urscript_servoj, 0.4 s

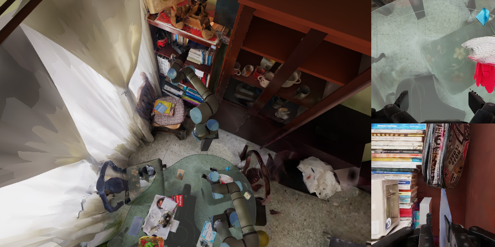R joints 29 -84 92 -183 -149 -266, 115 -984 636, -62 -78 -4, -2 -4 100, 21. L joints 8 -107 127 -111 -90 213, 136 62 186, 0 0 -100, -85 53 0, 88. Camera 366 152 2058, -6 -32 -94, -98 19 0
servoj([0.5079, -1.4640, 1.5985, -3.1985, -2.6087, -4.6360]) # right
rq_move(195) # right
servoj([0.1474, -1.8613, 2.2118, -1.9305, -1.5687, 3.7145]) # left
rq_move(0) # left

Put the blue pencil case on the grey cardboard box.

servoj([0.4768, -1.4168, 1.5649, -3.2730, -2.6171, -4.6813]) # right
rq_move(255) # right
